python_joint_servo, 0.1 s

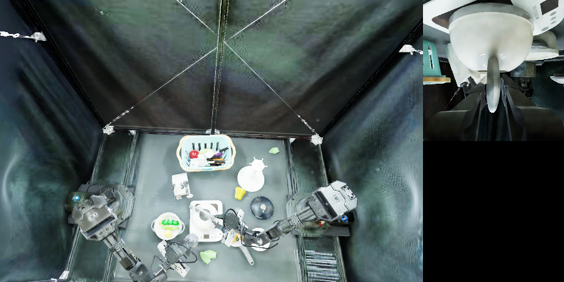R joints 27 8 39 -98 47 132, -60 -20 124, 38 81 -45, -91 42 0, 15. L joints -49 22 17 66 80 -131, -156 82 132, 68 -62 -41, 66 75 -3, 19. Camera -241 30 1202, 46 -2 -89, 4 -100 4
right.servo_j([0.467, 0.133, 0.676, -1.715, 0.814, 2.308])
right.gripper.move(0.015)
left.servo_j([-0.862, 0.379, 0.305, 1.153, 1.401, -2.287])
left.gripper.move(0.019)

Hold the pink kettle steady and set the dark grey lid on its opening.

right.gripper.move(0.000)
left.servo_j([-0.805, 0.358, 0.341, 1.186, 1.361, -2.271])
left.gripper.move(0.000)
